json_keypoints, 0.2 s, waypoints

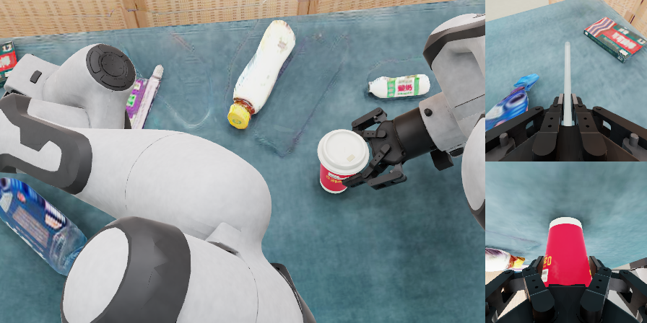R 509 -233 70, -2 80 -60, -100 -2 1, 63. L 623 312 96, 24 60 -77, 91 -40 -3, 10. Camera 93 -2 897, 47 -5 -88, -12 -99 0
{"right": {"points": [511.3, -329.1, 142.2, 550.7, -232.6, 69.8, 467.8, -233.9, 70.4]}, "left": {"points": [594.1, 240.4, 187.5, 636.6, 305.9, 95.1, 609.4, 317.9, 95.9]}}

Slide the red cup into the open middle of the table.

{"right": {"points": [509.4, -327.3, 153.6, 529.7, -231.9, 80.4, 486.5, -232.2, 80.8]}, "left": {"points": [594.0, 240.6, 187.4, 632.1, 308.0, 95.1, 613.8, 316.1, 95.6]}}
